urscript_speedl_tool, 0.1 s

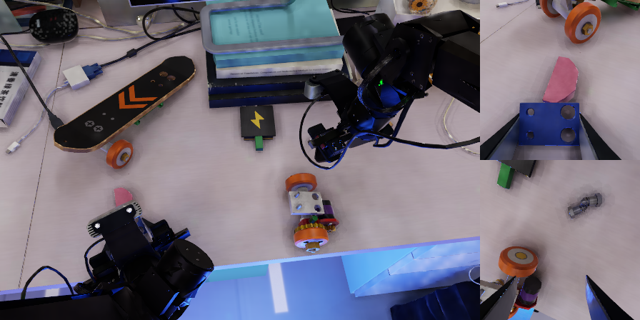R 158 523 315, -21 98 3, 86 17 49, 65. L -185 594 199, -45 49 75, 86 2 50, 54. Camera 605, 0 87 49, 100 0 0

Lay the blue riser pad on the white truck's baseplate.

speedl(in_tool([0.000, 0.000, 0.000, 0.00, 0.02, -1.68]), a=5) # right
rq_move(169) # right
speedl(in_tool([0.000, 0.000, 0.000, 0.00, 0.00, 0.00]), a=5) # left
rq_move(219) # left
